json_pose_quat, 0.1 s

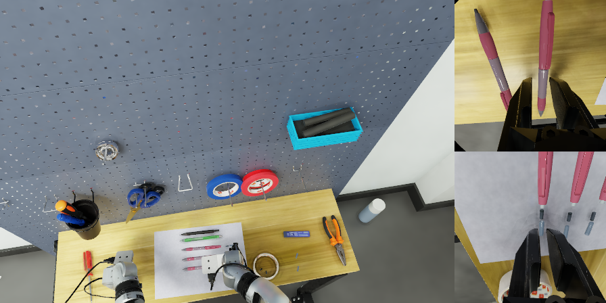R 284 -69 18, 16 -1 -99, 99 6 15, 9. L 233 250 13, -1 0 -100, 2 -100 0, 19. Camera 73 -33 1132, 49 -3 -87, -5 -100 1
{"right": {"position": [0.284, -0.069, 0.018], "rotation": [0.059, 0.685, 0.725, 0.051], "gripper": 0.009}, "left": {"position": [0.233, 0.250, 0.013], "rotation": [0.001, 1.000, 0.012, -0.006], "gripper": 0.019}}

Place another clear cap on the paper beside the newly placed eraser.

{"right": {"position": [0.282, -0.069, 0.017], "rotation": [0.063, 0.684, 0.725, 0.047], "gripper": 0.014}, "left": {"position": [0.235, 0.248, 0.013], "rotation": [0.005, 1.000, 0.011, -0.003], "gripper": 0.020}}
